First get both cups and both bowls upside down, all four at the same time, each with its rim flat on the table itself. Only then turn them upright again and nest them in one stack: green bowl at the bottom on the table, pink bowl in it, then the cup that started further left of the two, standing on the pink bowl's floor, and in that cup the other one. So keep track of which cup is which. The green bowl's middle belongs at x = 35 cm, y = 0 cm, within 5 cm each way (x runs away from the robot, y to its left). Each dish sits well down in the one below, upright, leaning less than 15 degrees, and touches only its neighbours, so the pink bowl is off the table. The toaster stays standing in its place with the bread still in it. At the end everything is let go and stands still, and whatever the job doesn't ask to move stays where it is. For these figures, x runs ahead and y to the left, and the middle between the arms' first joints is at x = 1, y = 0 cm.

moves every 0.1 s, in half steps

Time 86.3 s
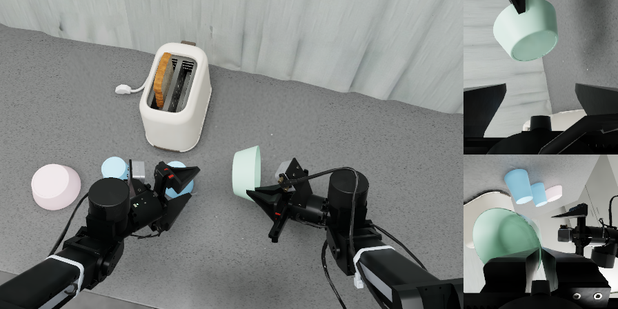C566 R515697319411528536456467417003 L488698323572539558474592470083

R502520492513484480498 L437528495504504530500
R502520492514482478498 L431528497505504532500
R501520494513482480498 L436528497504504530500
R502522492512482477498 L437526498506506531500
R502524492513482475498 L433526498506506531500
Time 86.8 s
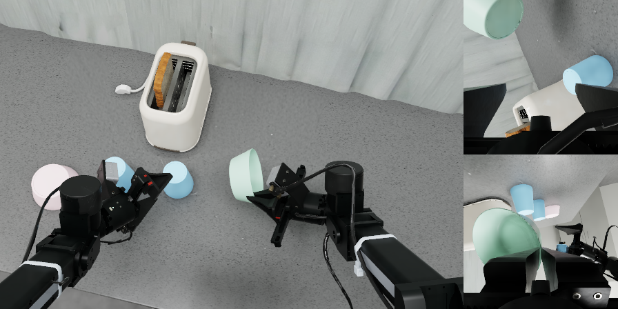C566 R515701317413540528463482409003 L472705323561552559453584475083

R502522492512484477498 L436522500507504529500
R500524491511484479498 L437524498507504529500
R499524493512482477498 L432524500508504532500
R499522493511482479498 L434522501507504529500
R502522492512482477498 L433522502506504531500
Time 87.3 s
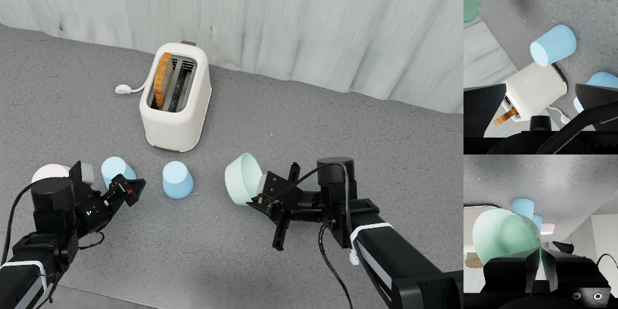C566 R516706316418553521474498404003 L456710324549562561434572480083

R502524492512482477498 L431524501506504531500
R502522492511484479498 L434524501507502529500
R500522491511484479498 L434524501506502531500
R501522494512482477498 L429524500506504531500
R501520494511484479498 L434522501507504529500
